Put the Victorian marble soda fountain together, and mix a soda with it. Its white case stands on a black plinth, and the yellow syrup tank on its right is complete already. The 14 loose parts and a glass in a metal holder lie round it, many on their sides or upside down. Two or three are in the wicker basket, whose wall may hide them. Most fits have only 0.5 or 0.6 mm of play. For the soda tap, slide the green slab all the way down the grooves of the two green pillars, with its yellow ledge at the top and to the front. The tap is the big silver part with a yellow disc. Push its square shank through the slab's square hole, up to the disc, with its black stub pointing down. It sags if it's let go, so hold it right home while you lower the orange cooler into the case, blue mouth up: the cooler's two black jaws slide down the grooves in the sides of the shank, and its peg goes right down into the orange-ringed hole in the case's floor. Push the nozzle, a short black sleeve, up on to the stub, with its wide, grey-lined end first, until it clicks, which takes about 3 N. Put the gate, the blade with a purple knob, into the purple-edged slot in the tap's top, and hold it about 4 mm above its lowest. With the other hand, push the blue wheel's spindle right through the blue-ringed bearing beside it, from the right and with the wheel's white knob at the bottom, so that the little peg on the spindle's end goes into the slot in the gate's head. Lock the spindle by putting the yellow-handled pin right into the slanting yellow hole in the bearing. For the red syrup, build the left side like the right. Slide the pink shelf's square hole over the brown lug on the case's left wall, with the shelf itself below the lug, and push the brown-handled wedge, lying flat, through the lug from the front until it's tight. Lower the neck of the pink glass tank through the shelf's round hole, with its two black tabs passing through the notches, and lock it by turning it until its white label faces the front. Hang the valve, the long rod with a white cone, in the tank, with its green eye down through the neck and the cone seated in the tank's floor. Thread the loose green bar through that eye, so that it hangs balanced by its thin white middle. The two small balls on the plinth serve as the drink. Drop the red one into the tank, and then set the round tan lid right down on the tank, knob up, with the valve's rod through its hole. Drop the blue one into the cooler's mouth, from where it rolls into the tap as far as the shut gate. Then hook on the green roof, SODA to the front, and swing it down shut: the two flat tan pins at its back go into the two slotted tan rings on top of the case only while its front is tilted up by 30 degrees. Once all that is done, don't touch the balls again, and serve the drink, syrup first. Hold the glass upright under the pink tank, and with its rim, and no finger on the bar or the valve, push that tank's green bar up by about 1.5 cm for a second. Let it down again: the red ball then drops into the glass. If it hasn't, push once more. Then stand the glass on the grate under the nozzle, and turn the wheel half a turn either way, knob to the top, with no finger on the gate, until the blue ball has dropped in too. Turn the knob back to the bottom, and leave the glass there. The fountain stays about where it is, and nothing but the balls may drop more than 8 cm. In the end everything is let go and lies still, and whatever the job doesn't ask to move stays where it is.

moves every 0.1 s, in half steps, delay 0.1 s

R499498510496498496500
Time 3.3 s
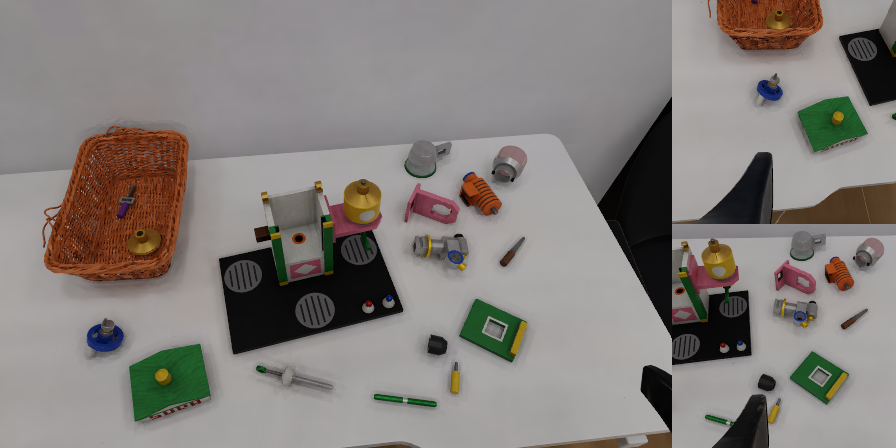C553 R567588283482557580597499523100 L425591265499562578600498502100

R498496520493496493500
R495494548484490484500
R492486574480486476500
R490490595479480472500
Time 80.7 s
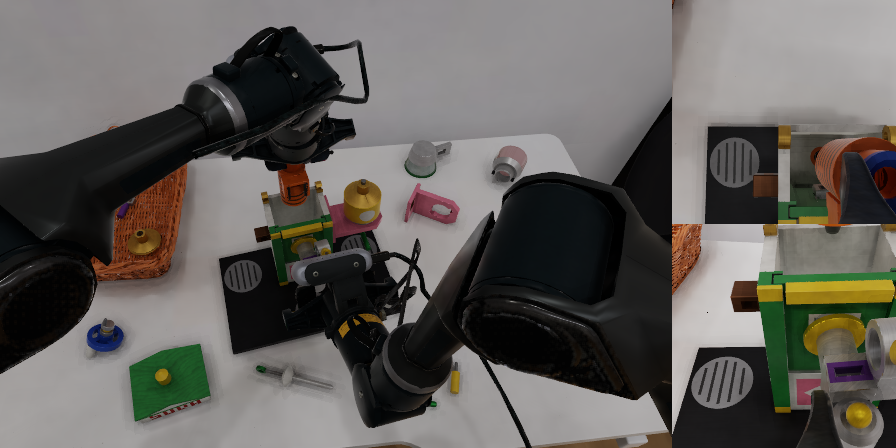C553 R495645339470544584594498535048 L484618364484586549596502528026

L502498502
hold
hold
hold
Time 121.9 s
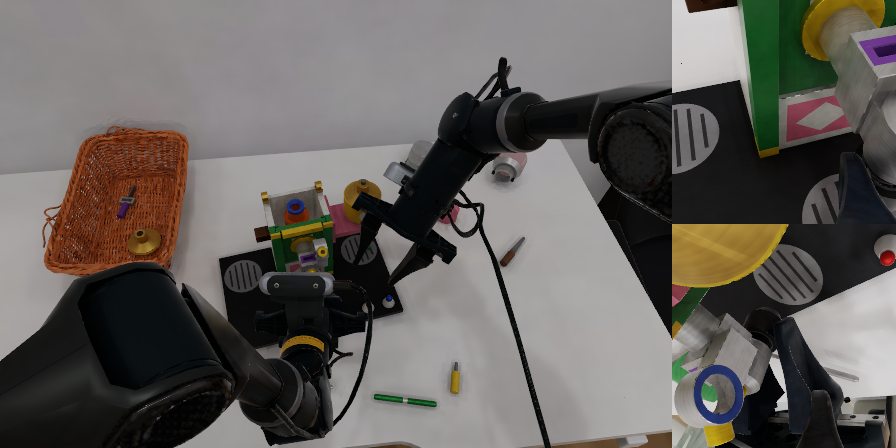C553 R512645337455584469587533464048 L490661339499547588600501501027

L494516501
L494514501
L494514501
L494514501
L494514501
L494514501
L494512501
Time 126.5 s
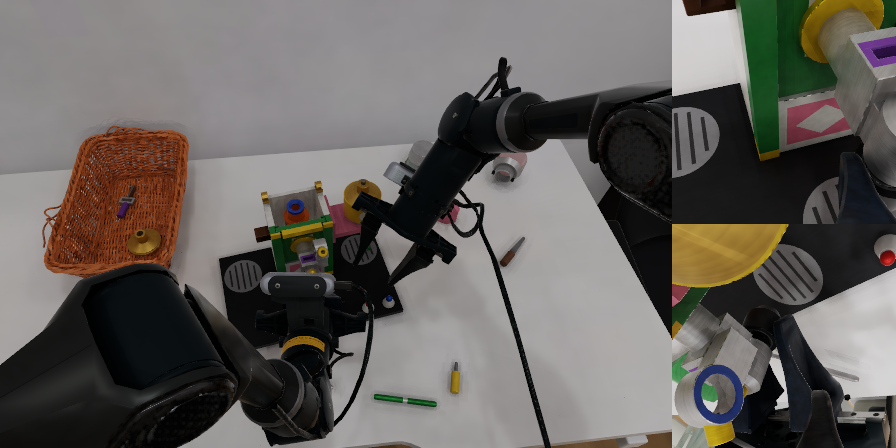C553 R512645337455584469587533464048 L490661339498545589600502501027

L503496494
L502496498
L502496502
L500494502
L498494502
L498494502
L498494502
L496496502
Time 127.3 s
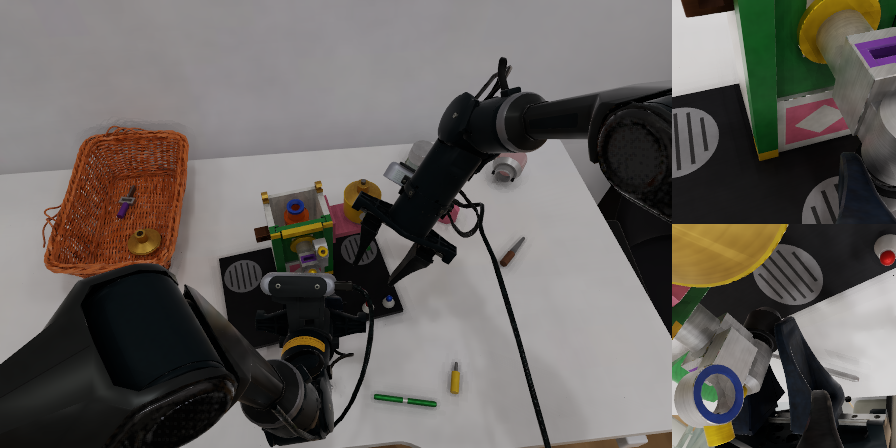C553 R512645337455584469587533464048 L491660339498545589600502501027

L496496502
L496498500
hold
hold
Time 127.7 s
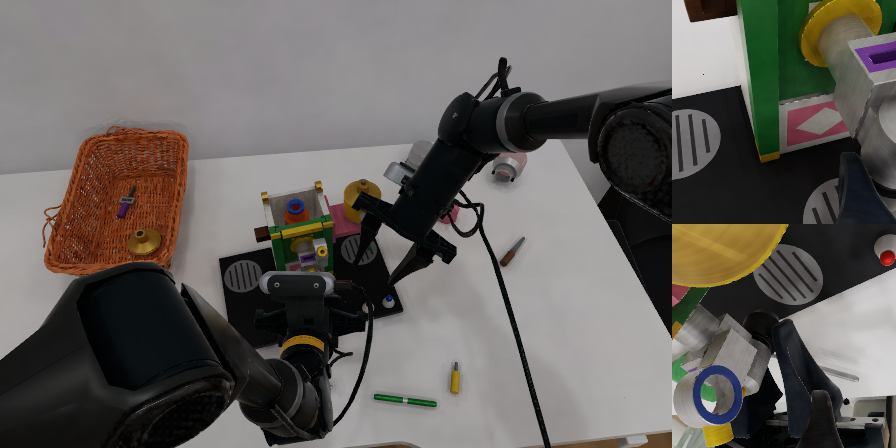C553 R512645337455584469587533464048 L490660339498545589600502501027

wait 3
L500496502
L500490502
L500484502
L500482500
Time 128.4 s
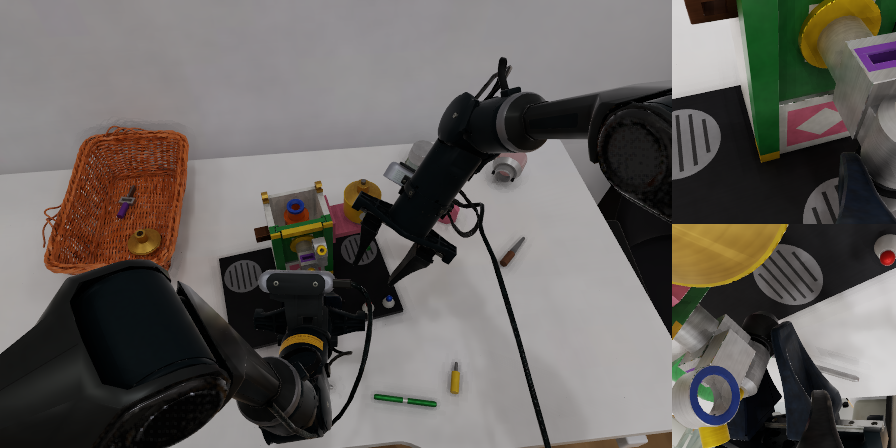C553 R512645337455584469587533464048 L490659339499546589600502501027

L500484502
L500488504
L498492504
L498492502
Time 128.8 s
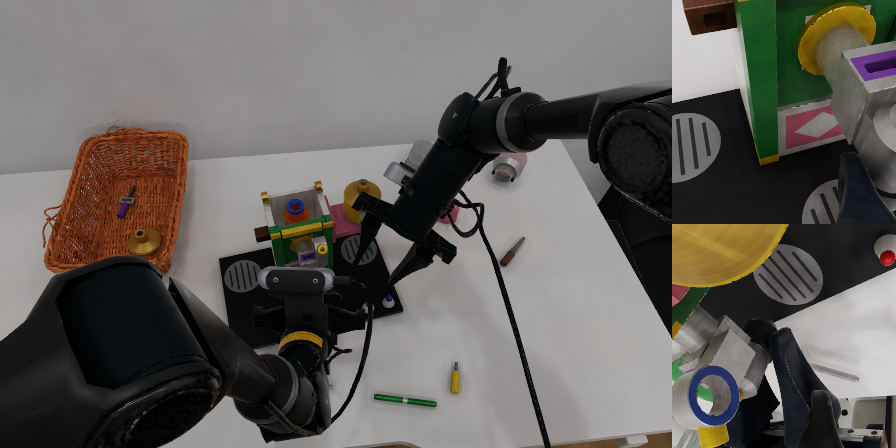C553 R512645337455584469587533464048 L490658339499547589600502500027

L498492504
L500492504
L500494502
L500494502
L500492504
L502494502
L502494502
L502494502
L502494502
L502494502
L502494502
L502496502
L502496502
L502496502
L502496502
L502496502
L500496502
L500496502
hold
hold
hold
L502500502
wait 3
L502502502500502500514
L502502502500502500510
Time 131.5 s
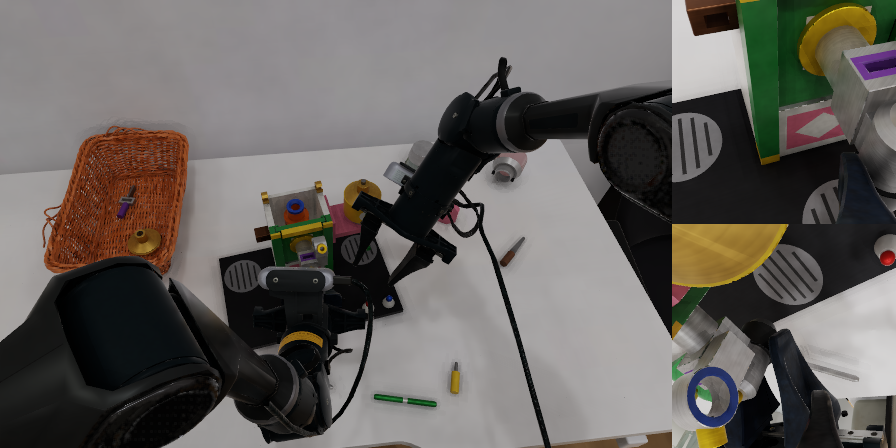C553 R512645337455584469587533464048 L490658339499546589600502500028

L500502500500502500508
L501518492494502501500
L499530486488504503500
L499530486488504503500
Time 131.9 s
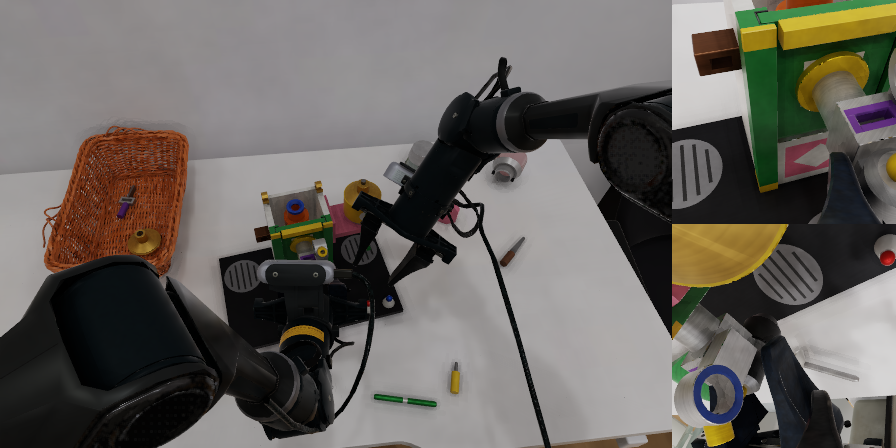C553 R512645337455584469587533464048 L491654341498541591600501501037

L498522480490502501500
L496512476494502501500
L497502470
L499494468
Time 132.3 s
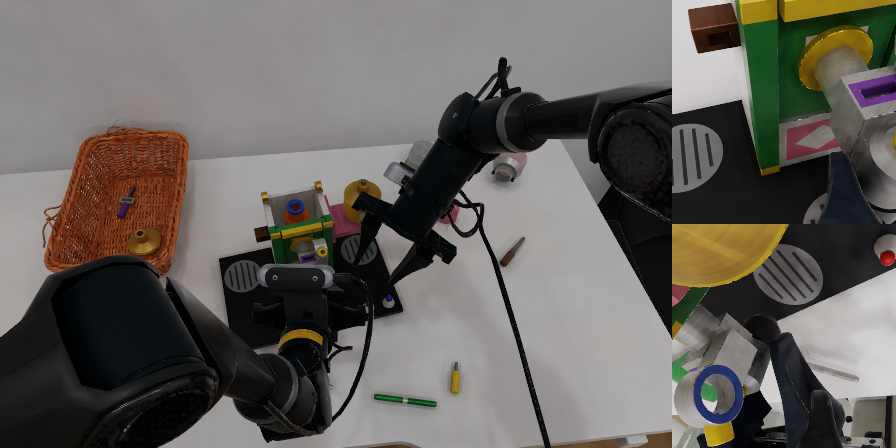C553 R512645337455584469587533464048 L490656339499545589600502500037

L501488472
L498486476
L496486479
L494486479
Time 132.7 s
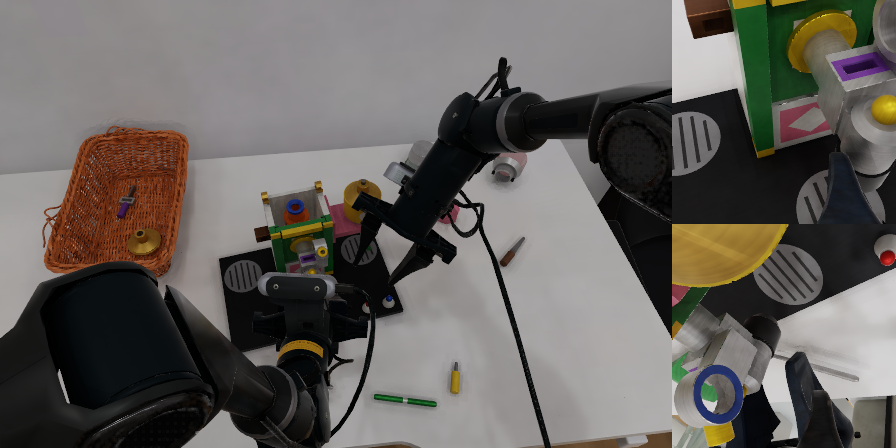C553 R512645337455584469587533464048 L491655335500546589600503498037

L494486481
L494486481
L495488487
L495492491
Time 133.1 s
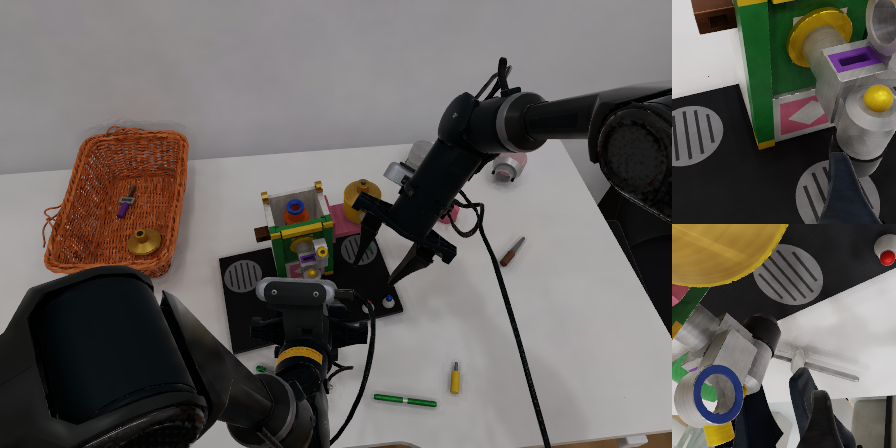C553 R512645337455584469587533464048 L491654333500546589600503498037

L494494495
L494494495
L494494495
L494494495
L496494498
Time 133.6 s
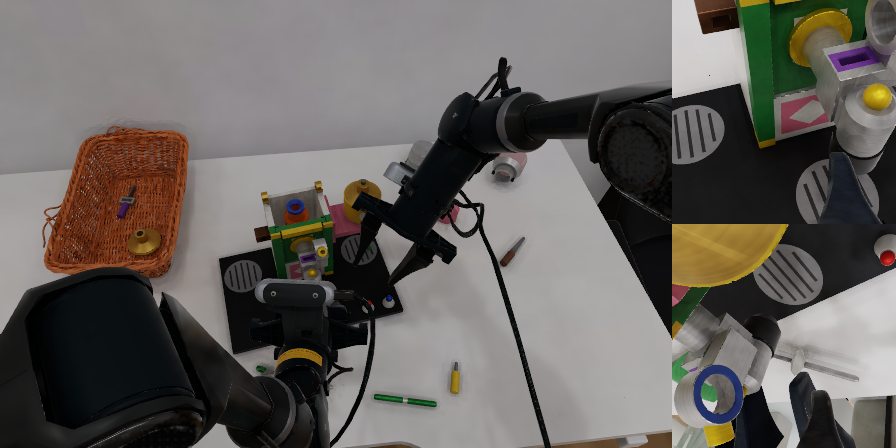C553 R512645337455584469587533464048 L491653332500546589600502499037

L498496498
hold
hold
hold
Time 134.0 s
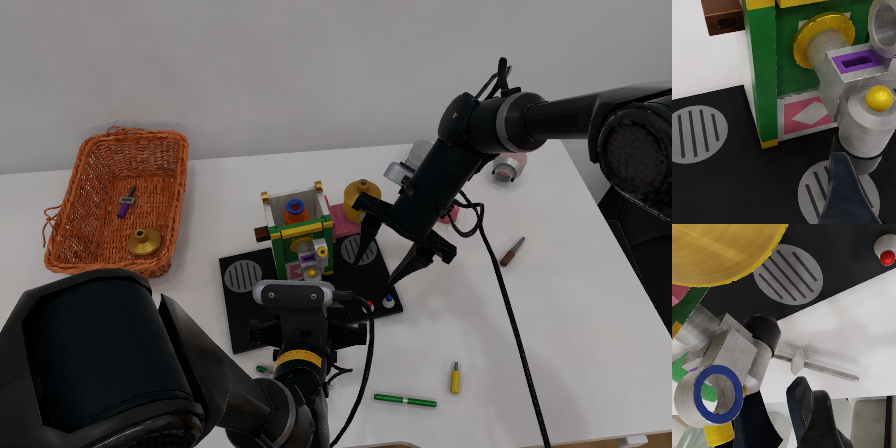C553 R512645337455584469587533464048 L490653332499545589600502500037

hold
L498498500492506495500
L496496500485512492500
L487504491465524484500
L482512484448534481500
L468530477437536485500
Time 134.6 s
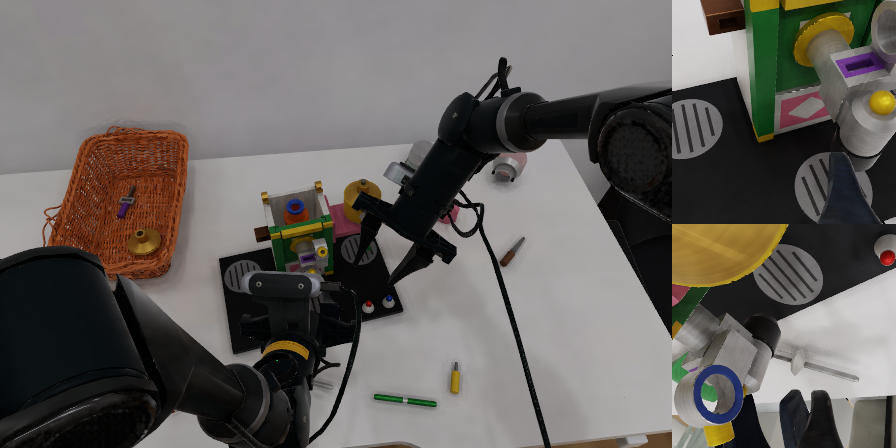C553 R512645337455584469587533464048 L489651331508554584600496493037

L460540474434538493500
L438550478435534507500
L415552483438530518500
L384550492443524530500
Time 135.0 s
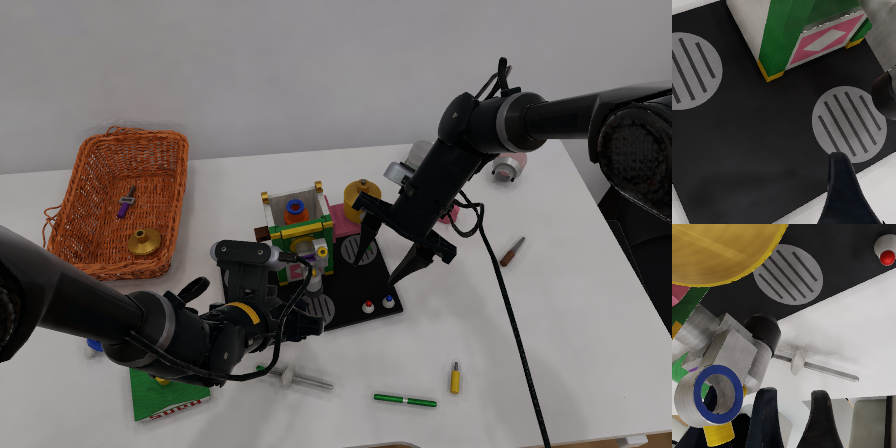C553 R512645337455584469587533464048 L480656328523578558597486480037

L363540504450518535500
L347530506457512542500
L337522505461508544500
L327512500467504547500
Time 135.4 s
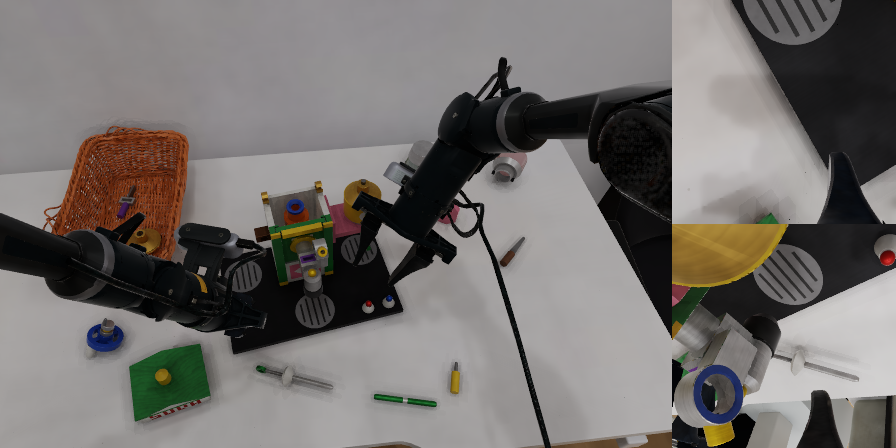C553 R512645337455584469587533464048 L459662328512594532597496475037

L323506498471500549500
L326498490475496548500
L328490486477494548500
L363488486482496540500
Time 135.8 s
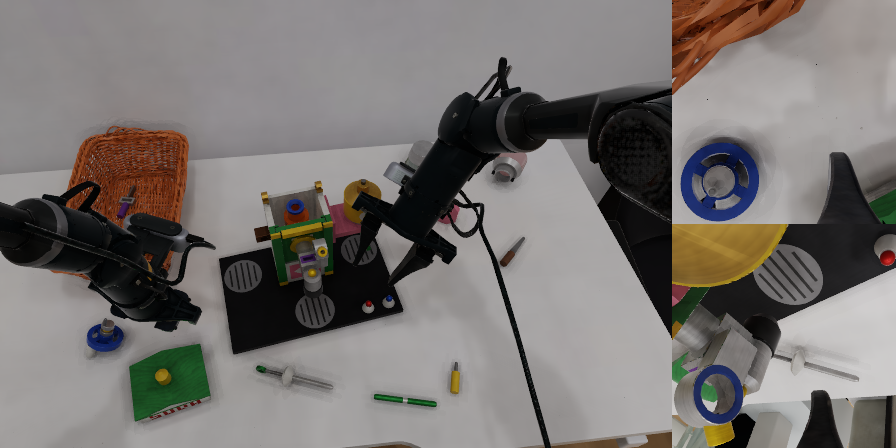C553 R512645337455584469587533464048 L432662328489598518595516474037

L396486491489496531500
L438488496494498519500
L466492500497498512500
L480494502497498508500
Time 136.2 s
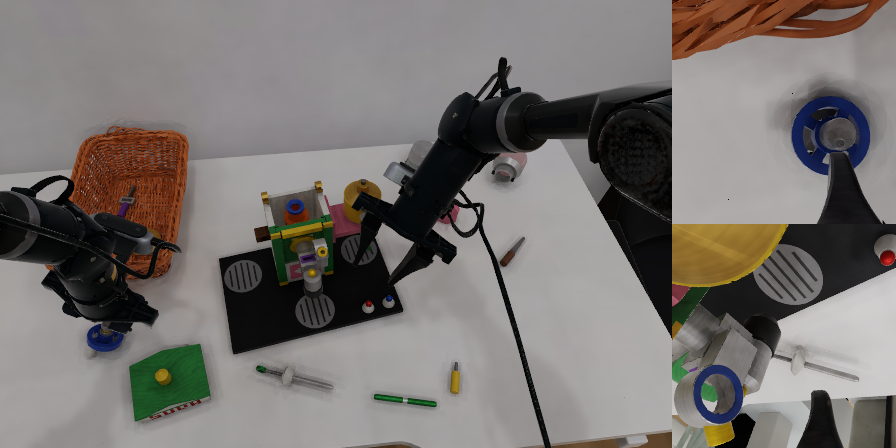C553 R512645337455584469587533464048 L418661326475596513593527475037

L484494500497498506500
L484494502
L486496503
L490496501
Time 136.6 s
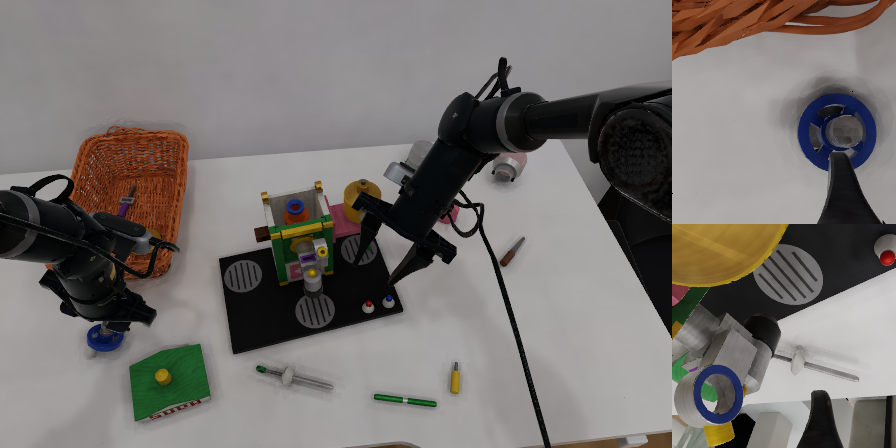C553 R512645337455584469587533464048 L417661326474596512593528475037

L492498499
L494500499
hold
hold
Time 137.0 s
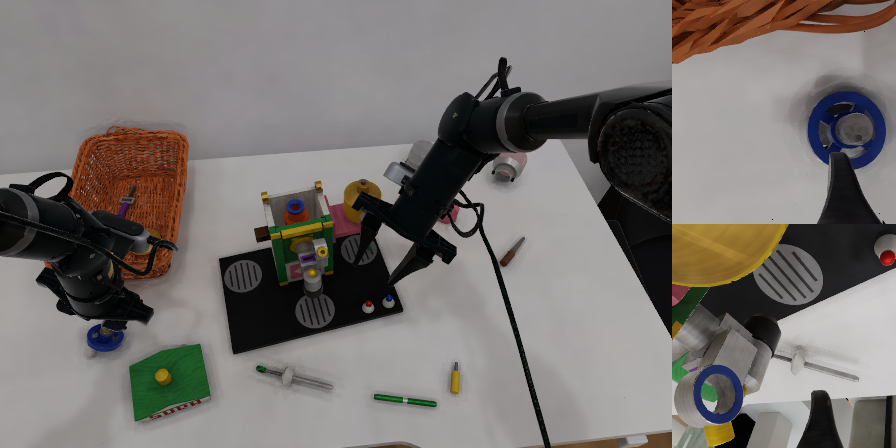C553 R512645337455584469587533464048 L416660326472595512592530475037

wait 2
L498508500500502500500
L496514502498504498500
L492526501
L492534503498506498500
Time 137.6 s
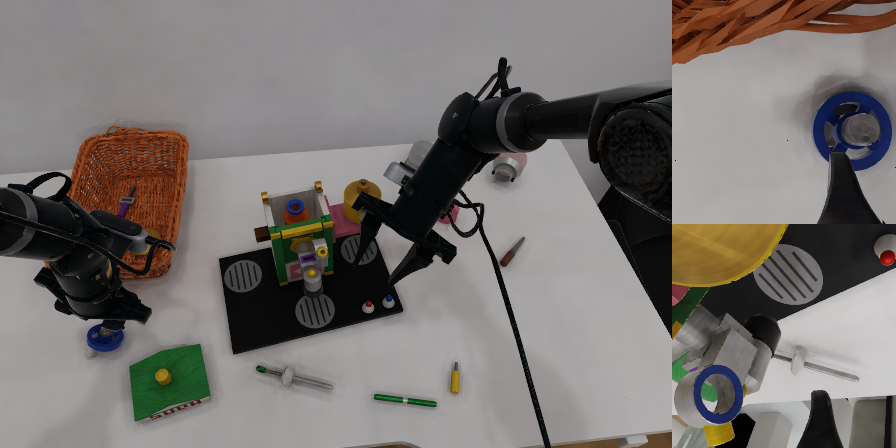C553 R512645337455584469587533464048 L415661326472595511592530475037

L496536504500506496500
L499526506502506496500
L501522506
L502522504
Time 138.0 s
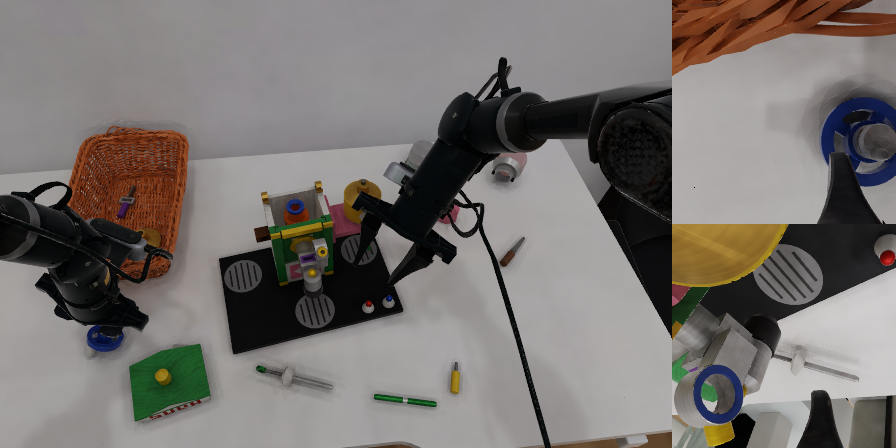C553 R512645337455584469587533464048 L414665326473596511591529472037

L500524502
L500524504
L500520504
L502518504
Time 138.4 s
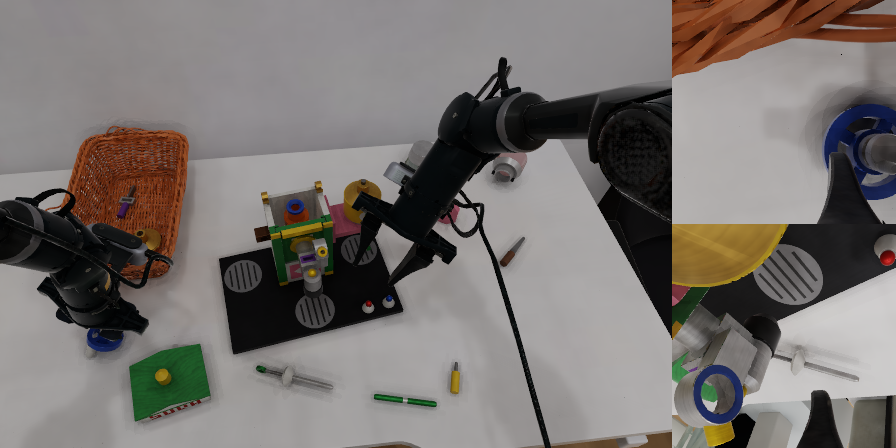C553 R512645337455584469587533464048 L413668326473596511591529471037

L504518504
L504514504
L506510505
L506506503
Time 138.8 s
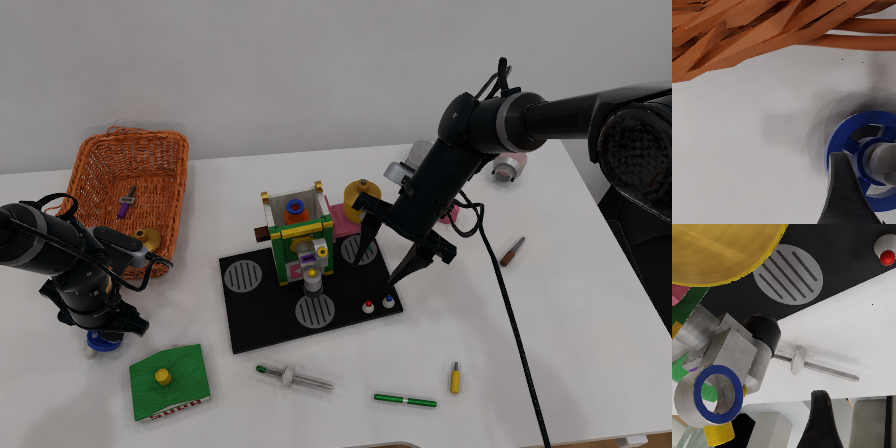C553 R512645337455584469587533464048 L412669327473596511591529471037

L506506503
L506506503
L506506503
L504504500
L502502500
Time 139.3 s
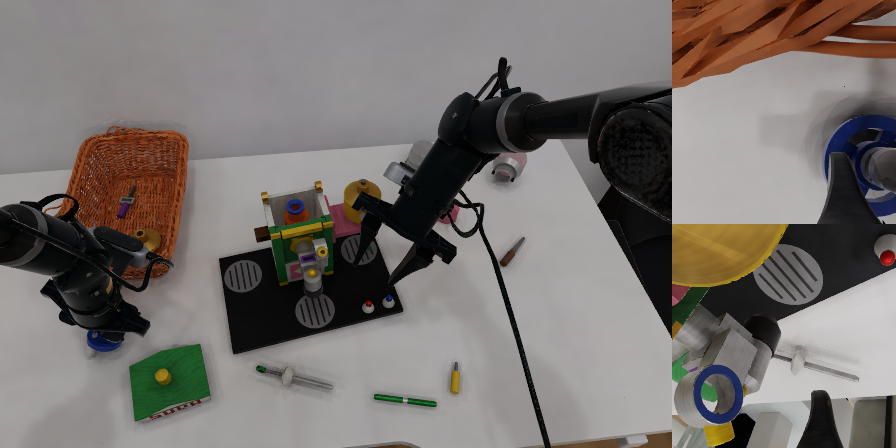C553 R512645337455584469587533464048 L413670327473596512591529471037

hold
hold
hold
L502502498498500500463
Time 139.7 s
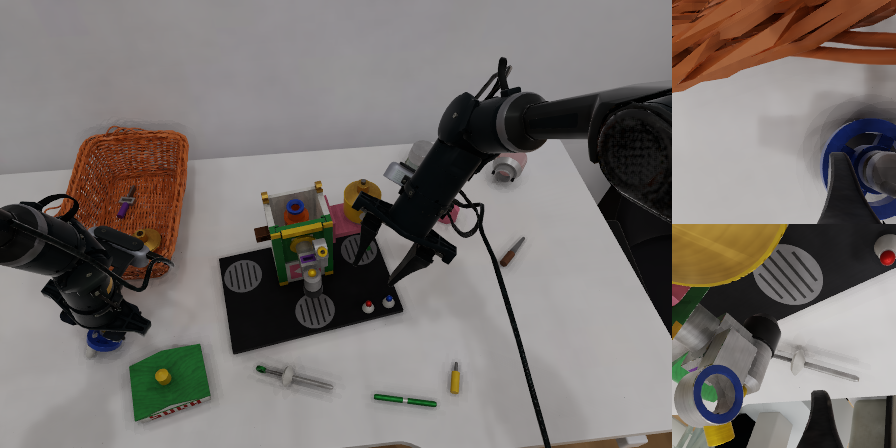C553 R512645337455584469587533464048 L413670327474596512592528472037

L502502498498500500463
L502496500498502500478
L502490500500502500483
L502466500500500500483
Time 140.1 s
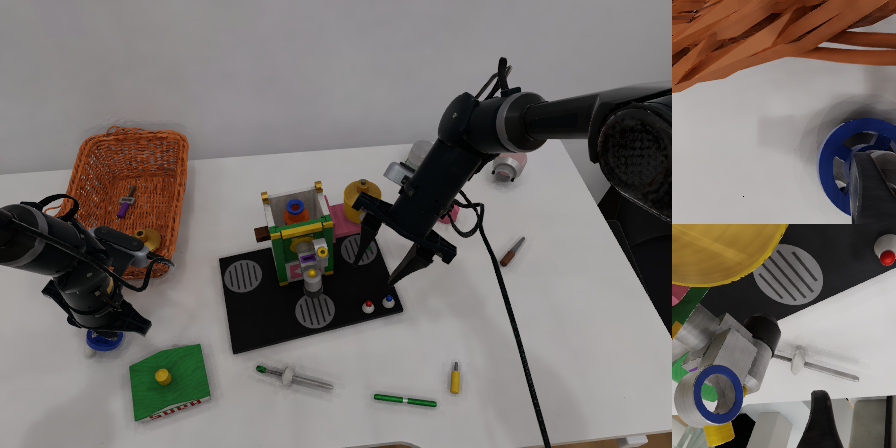C553 R512645337455584469587533464048 L413670327474596512592528471017

L500442500500500500483
L498420498
L499410492
L499428488
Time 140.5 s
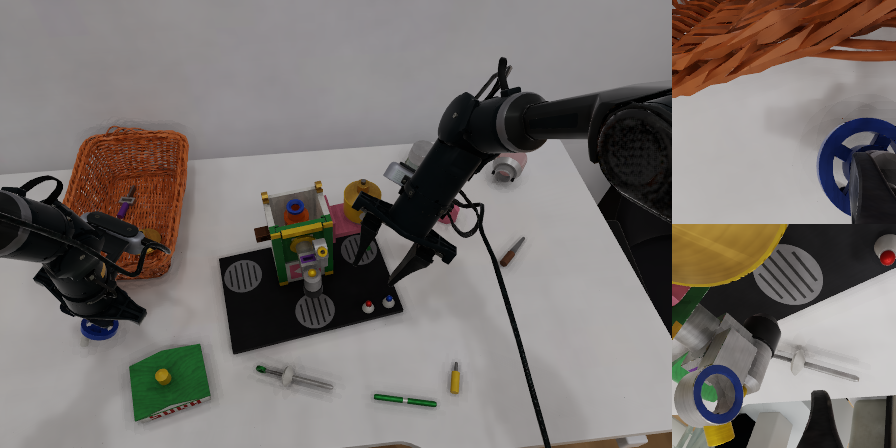C553 R512645337455584469587533464048 L413662329475596513592528472017

L499444488
L499470490
L501482492
L501490494
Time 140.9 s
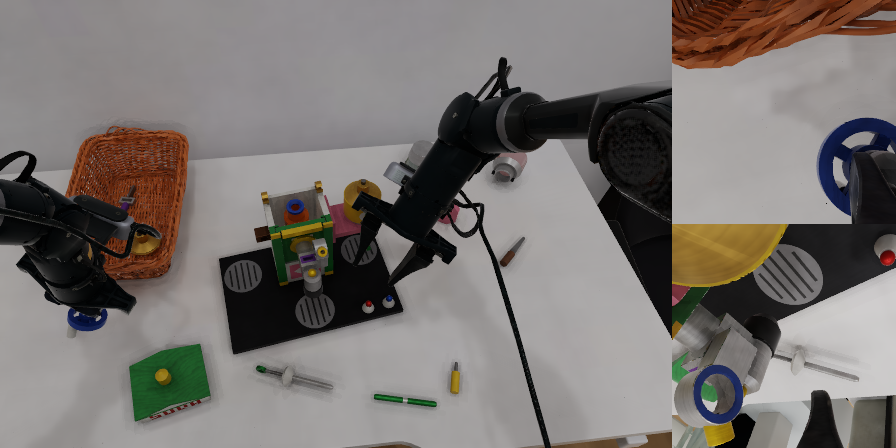C553 R512645337455584469587533464048 L413654328474596512592528472017

L500490496
L500490498
L500490496
L500492498
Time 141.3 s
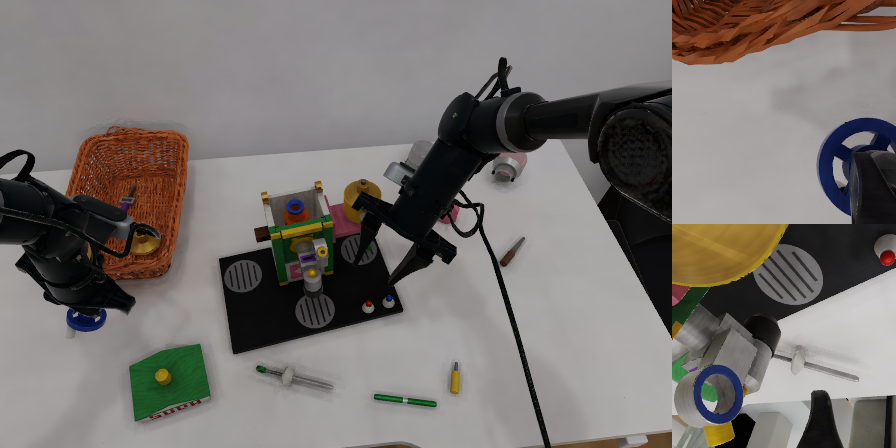C553 R512645337455584469587533464048 L413654327474596512592528472017

L500496498
hold
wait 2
R506508503507498495500 L502500500
R514514505515496488500
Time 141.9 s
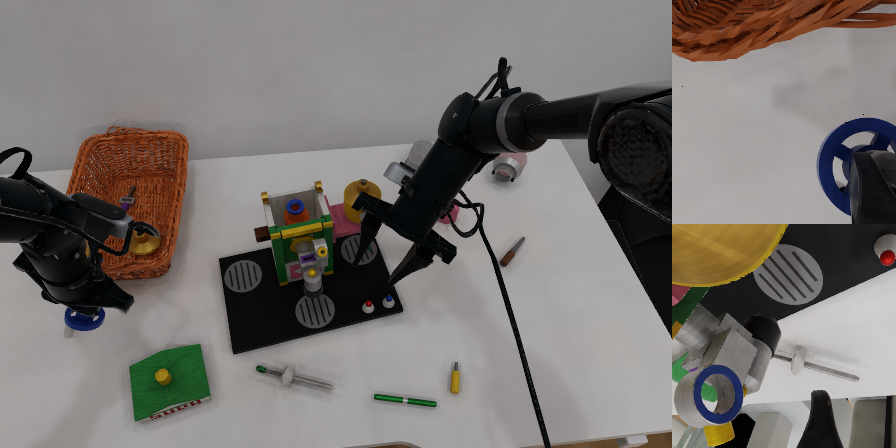C553 R512645337455584469587533464048 L413653327474596512592528472017

R530522517537490476500
R541528528554484465500
R540518542570478465500
R535504552578472468500
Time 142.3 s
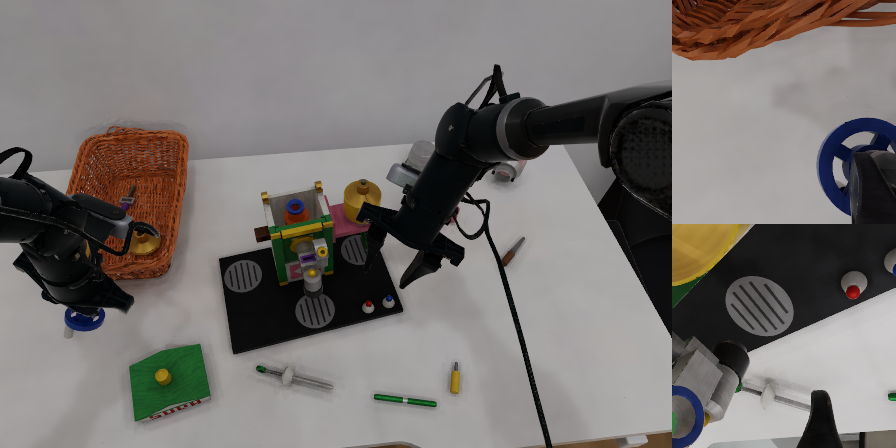C553 R517648338468593482593527475048 L413653327474596512592528472017

R514482556583466476507
R496464554582460484507
R471446543581454496507 L513494487499498494490
R452434533578450504500 L527486475497494488490
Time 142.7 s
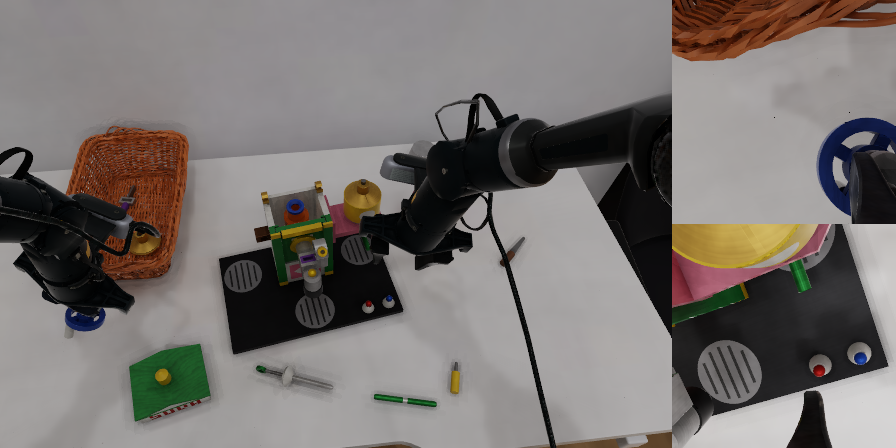C553 R520646344481596518598519503055 L413653327474596512592528472017

R429422509573444514505 L560470444495488473490
R411414489568440521500 L587458418492484463490
R398408459561434528500 L610448405493482451490
R394406439555430532500 L620444404494482445490
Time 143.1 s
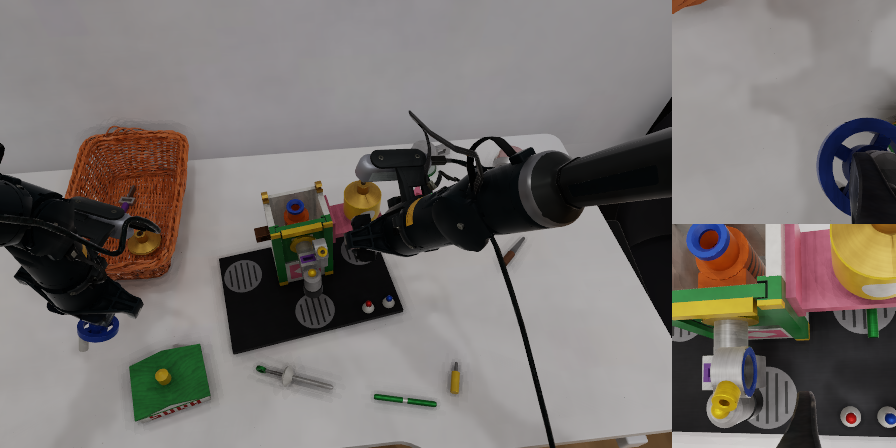C553 R511636345466583545591517538060 L423647319488599509597513478017

R396410413545430535500 L626438408496482441490
R398412393538430536500 L628434413498484439490
R412418376528432537500 L629426419502484438490
R423422365522434536500 L626420425505486434490
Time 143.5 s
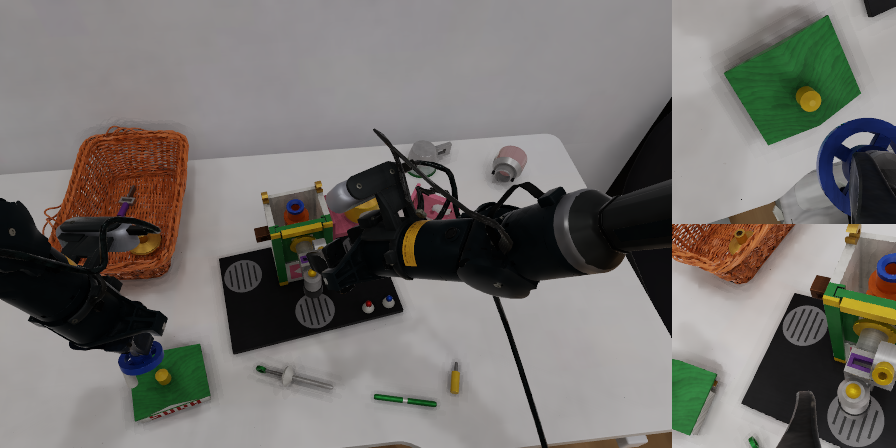C553 R496624332436564544567518572060 L444635305520598509597481488017

R438428357516436536500 L621410434509486433490
R449432350512436535500 L617404440513484429490
R463436347506440535500 L602398448517484429490
R476440347503442532500 L589394455519482432490
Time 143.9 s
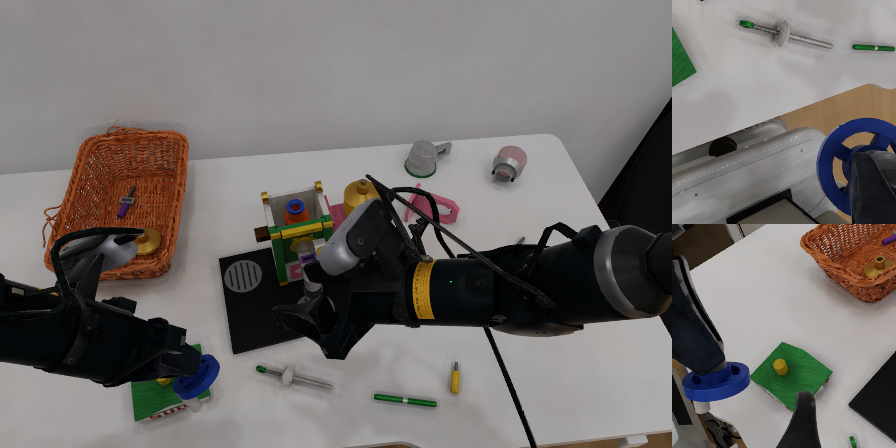C553 R487614310415548523535520591060 L463620294553583518584447493017

R486452378499454526500 L564414468516486445490
R492462407500464520500 L542436478512488459490
R496474445501478512500 L521468490506494479490
R495482469501488508500 L509488495503498490490
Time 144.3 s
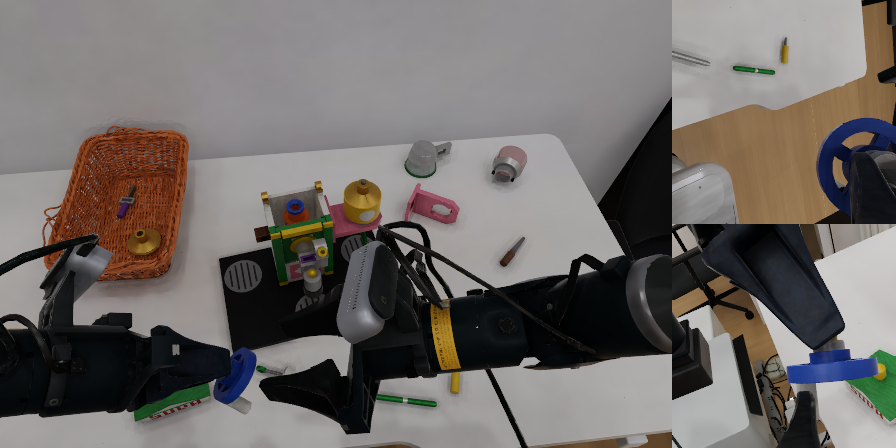C553 R485608292407537502511523597060 L474606289573562531566425493017

R496488483499492506500 L502498496
R495488489499494506500 L501502494
R495488489499494506500 L501502494
R495490491499496506500 L500504496
